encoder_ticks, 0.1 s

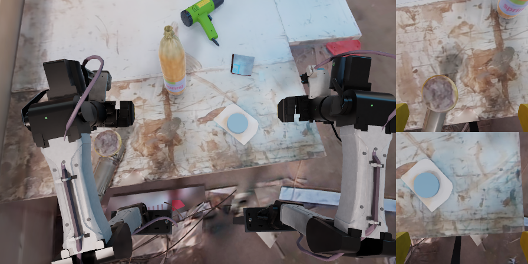R joints -8 77 94 -81 -5 -10, 282 -254 284, 44 3 -90, 7 -100 0, 94. L joints 12 76 97 -83 6 12, 274 273 301, 47 0 -88, -2 -100 -1, 94. Camera -5 49 868, 36 -2 -93, -2 -100 1
1961,2926,3117,1126,1995,1932,94,2188,2917,3151,1101,2116,2186,94

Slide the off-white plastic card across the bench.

2074,2999,3067,1187,2023,1918,94,2188,2917,3151,1101,2116,2186,94
